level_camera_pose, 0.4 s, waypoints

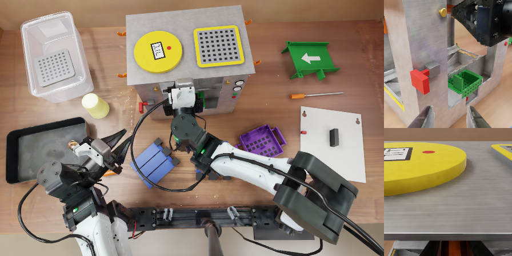R -36 542 305, -11 3 99, 99 0 11, 16. L -183 579 156, 63 7 77, 78 1 -63, 24. Camera 783, -1 96 30, 100 1 0
R491635326489503599599500511016 L454645289563507577578501437024

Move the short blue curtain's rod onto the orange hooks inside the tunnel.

R495635326488503599599500512000 L454645289563507578578500437024
